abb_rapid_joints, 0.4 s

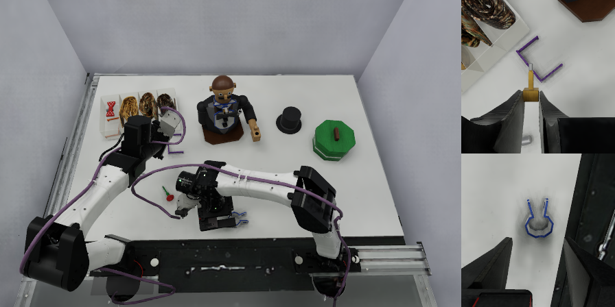R joints 69 113 92 -72 -1 -28, 128 -5 76, -4 -6 -100, -99 -12 5, 68. L joints -17 70 45 -8 3 18, 349 201 152, 79 -30 -54, -48 -84 -24, 16. Camera -170 17 962, 50 -3 -87, -2 -100 3
T_ROB_R: MoveAbsJ [69.2,113.3,91.5,-71.6,-0.9,-28.0], vmax, fine, tool0;
T_ROB_R: g_MoveTo 68.2;
T_ROB_L: MoveAbsJ [-17.3,69.5,45.4,-8.3,3.1,18.0], vmax, fine, tool0;
T_ROB_L: g_MoveTo 15.7;

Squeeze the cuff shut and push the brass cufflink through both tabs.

T_ROB_R: MoveAbsJ [72.4,116.1,92.6,-75.0,4.8,-27.7], vmax, fine, tool0;
T_ROB_R: g_MoveTo 68.3;
T_ROB_L: g_MoveTo 0.0;
